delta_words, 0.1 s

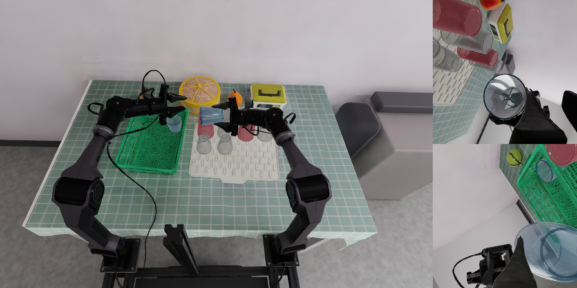R 20 653 570, -83 36 42, 12 86 -50, 61. L -107 599 576, 79 35 50, 15 -91 40, 34. Camera 926, 2 83 56, 100 -3 0

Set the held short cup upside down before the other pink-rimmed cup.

R right 29 down 8 near 3 tipaway 6 ccw 5 tipright 11 close 18 L left 18 down 17 away 9 tipaway 3 cw 3 tipleft 9 open 1
